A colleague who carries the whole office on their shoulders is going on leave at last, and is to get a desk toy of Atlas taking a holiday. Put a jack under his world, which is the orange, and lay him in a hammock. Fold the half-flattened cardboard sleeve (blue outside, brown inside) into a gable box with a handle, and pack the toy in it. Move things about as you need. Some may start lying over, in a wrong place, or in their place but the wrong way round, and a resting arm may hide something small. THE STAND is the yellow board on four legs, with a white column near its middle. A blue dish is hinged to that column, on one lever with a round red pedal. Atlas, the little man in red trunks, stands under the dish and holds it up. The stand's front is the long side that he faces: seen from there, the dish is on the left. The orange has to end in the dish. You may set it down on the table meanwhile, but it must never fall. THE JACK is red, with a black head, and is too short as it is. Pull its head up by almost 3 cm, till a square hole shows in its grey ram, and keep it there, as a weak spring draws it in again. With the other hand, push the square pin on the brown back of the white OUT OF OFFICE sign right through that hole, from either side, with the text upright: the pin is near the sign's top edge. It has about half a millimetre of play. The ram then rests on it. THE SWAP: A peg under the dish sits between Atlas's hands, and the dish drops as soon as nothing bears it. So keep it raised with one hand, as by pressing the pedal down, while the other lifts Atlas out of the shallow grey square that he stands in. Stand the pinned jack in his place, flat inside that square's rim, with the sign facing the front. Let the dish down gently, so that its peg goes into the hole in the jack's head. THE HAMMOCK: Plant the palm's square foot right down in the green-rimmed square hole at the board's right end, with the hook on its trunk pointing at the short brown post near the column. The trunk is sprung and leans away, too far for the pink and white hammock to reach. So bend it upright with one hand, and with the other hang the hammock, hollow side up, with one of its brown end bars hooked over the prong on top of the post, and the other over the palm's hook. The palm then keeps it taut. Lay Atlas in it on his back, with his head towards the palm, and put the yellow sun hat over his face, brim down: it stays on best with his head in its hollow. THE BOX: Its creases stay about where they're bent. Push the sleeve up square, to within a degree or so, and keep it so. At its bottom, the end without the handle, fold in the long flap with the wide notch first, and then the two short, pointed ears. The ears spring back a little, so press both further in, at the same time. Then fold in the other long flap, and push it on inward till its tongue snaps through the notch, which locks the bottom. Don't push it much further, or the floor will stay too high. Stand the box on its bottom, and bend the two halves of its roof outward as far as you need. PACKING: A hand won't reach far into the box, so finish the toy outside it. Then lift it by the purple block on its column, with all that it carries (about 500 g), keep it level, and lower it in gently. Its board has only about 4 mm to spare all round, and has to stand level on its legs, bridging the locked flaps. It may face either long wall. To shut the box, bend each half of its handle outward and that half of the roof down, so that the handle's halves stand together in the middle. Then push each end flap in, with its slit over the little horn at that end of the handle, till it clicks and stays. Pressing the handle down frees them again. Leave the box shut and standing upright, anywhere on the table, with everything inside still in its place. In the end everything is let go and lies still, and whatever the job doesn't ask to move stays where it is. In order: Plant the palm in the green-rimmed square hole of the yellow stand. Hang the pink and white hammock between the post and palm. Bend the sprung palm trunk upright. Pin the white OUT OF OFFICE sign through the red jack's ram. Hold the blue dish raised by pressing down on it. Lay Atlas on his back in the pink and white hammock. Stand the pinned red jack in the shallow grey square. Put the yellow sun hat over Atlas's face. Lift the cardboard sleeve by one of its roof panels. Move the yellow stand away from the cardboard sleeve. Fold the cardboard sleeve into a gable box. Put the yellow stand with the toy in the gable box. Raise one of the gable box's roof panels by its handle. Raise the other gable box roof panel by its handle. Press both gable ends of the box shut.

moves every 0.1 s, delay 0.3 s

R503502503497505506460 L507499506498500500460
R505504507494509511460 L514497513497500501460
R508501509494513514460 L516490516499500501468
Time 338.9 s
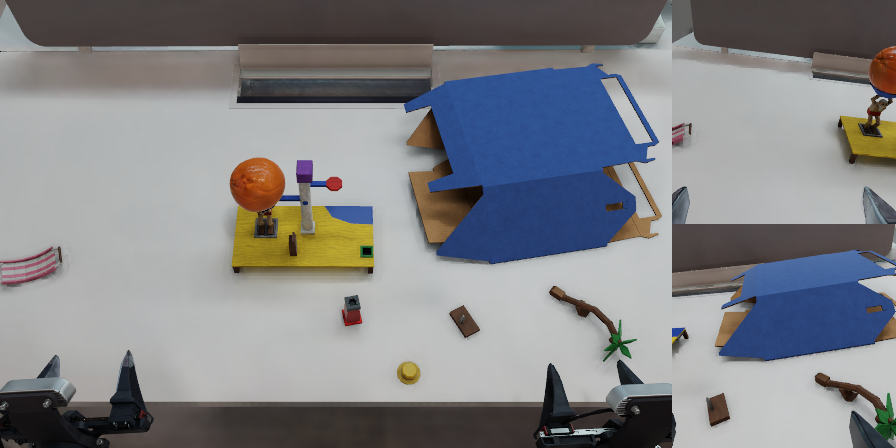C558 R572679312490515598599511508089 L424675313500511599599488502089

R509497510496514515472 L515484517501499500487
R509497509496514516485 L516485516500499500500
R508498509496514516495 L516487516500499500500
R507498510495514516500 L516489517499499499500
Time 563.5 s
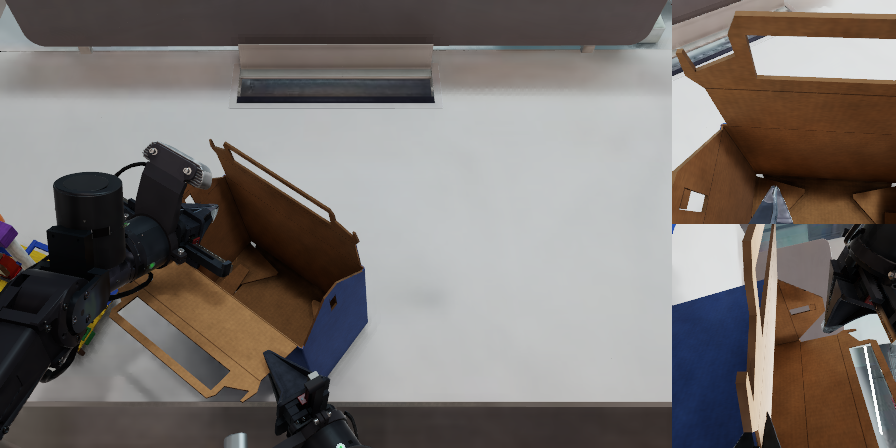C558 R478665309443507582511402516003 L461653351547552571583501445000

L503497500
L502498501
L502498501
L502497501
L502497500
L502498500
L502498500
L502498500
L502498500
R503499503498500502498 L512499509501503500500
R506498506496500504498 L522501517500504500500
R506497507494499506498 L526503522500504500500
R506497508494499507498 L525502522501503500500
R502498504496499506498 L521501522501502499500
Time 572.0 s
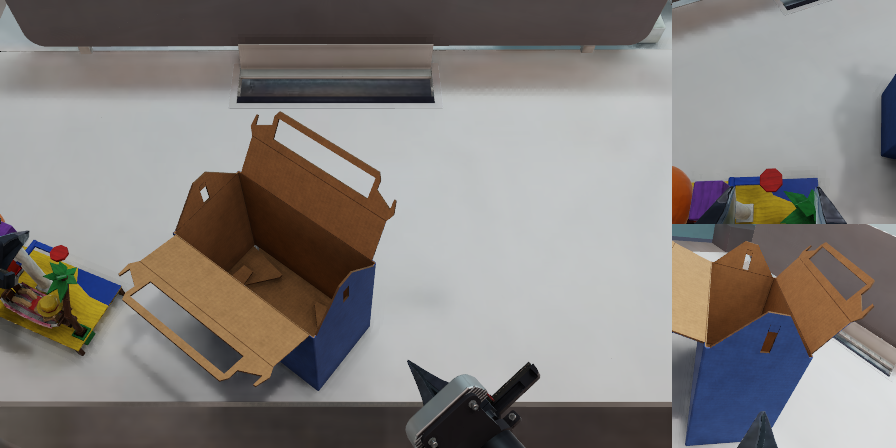C558 R517653303442518580573468560000 L399657346534558574590502457042

R509495505491500510500 L487511500499500498500
R509494505491500511500 L485512500
R503494506493500508500 L490510501
R499493506496499505500 L495508502499500499500
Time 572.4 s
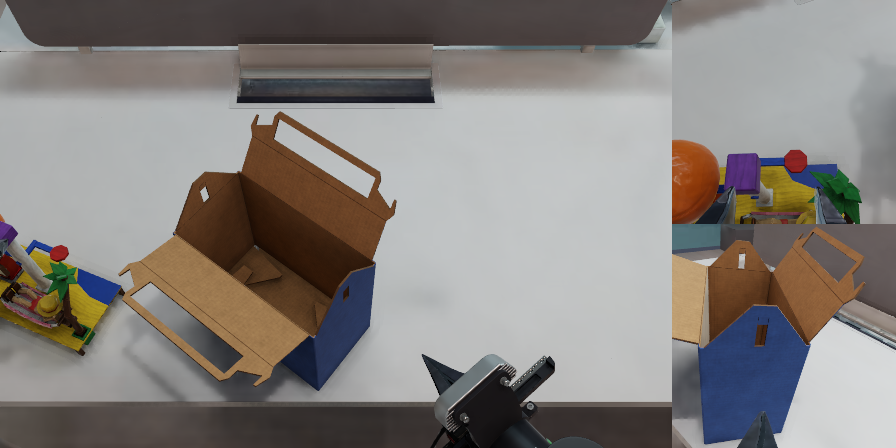C558 R522652305442519579578485561000 L390661345531559574592502460042

R498493506497499503500 L498506502
R498495506498499502500 L497506503
R498495505498499502500 L496506503
R498494505498500502500 L496506502
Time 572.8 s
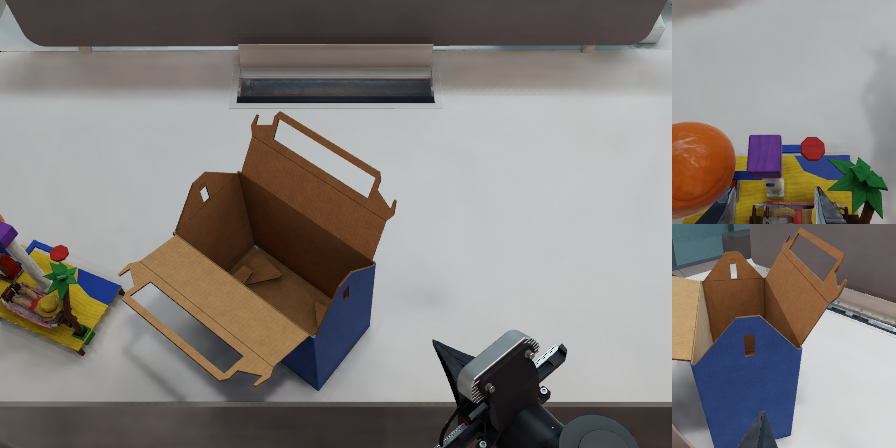C558 R523650308441520578579494561000 L388663345531560574592501461042

R498493505498500503500 L496506502
R498496504 L497505502
R498498502 L499504501
R498499501 L501502501
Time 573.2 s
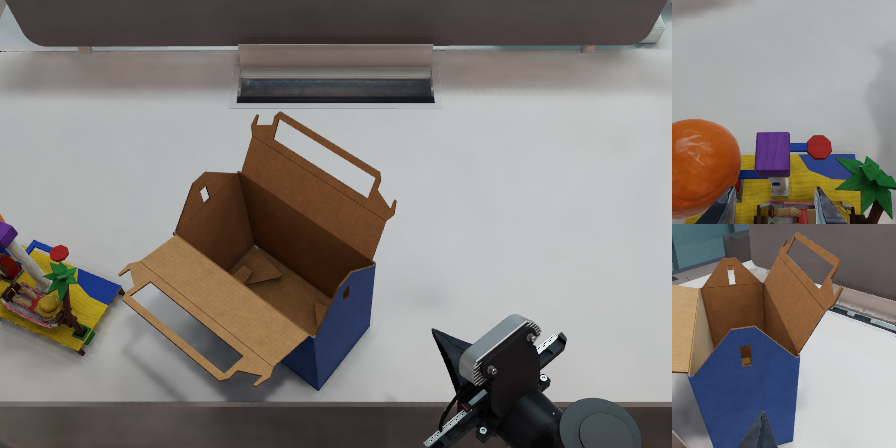C558 R523648310441520578579497561000 L386665346531560574592501461042

L501502501
R499498500 L501502501
R499498500 L501502501
R499498500 L501502500
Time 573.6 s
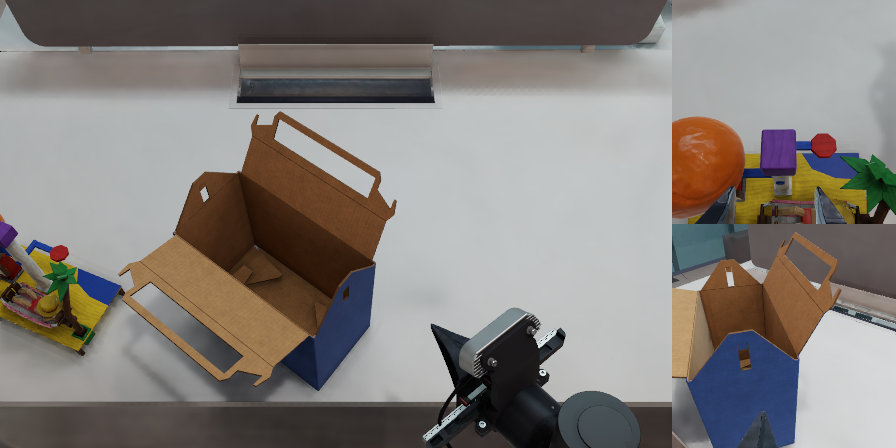C558 R523648311441521578579499561000 L385665346530560574592502461042

R499498500 L501502500
R499498500 L501502501
R499498500 L501502501
R499498500 L501502500
L501502500
L501502500
L501502500
L505509508
L508514514
L507513513
L504512511
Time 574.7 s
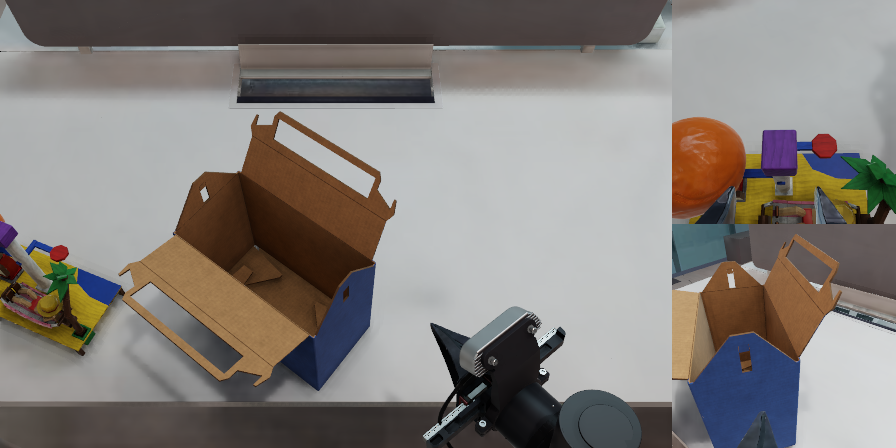C558 R522648311440520578579499561000 L385665346530560574592502461042

L502512510
L503512508
L502509506
L500507505
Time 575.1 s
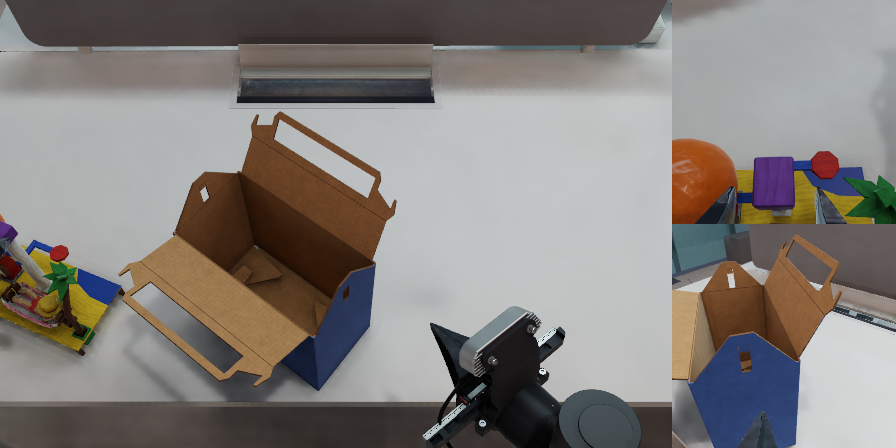C558 R522648311440520578579499561000 L388669351532559574591502459042

L500507503
L499506501
L499505500499498500460
L499505500499498500460
